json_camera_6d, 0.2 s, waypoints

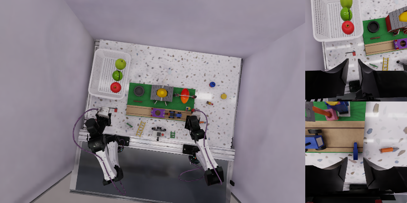R 278 163 1385, 3 -33 94, 100 10 0, 43. L -284 76 1190, 19 -72 67, 97 25 -1, 27. Camera 1429, -1 -4 -100
{"right": {"position": [0.278, 0.163, 1.385], "rotation": [0.091, -0.939, -0.333, 0.995, 0.096, 0.002], "gripper": 0.043}, "left": {"position": [-0.284, 0.076, 1.190], "rotation": [0.160, -0.653, -0.741, 0.968, 0.249, -0.010], "gripper": 0.027}}

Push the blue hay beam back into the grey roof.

{"right": {"position": [0.277, 0.158, 1.393], "rotation": [0.096, -0.934, -0.344, 0.995, 0.096, 0.015], "gripper": 0.042}, "left": {"position": [-0.284, 0.076, 1.190], "rotation": [0.160, -0.653, -0.741, 0.968, 0.249, -0.010], "gripper": 0.027}}
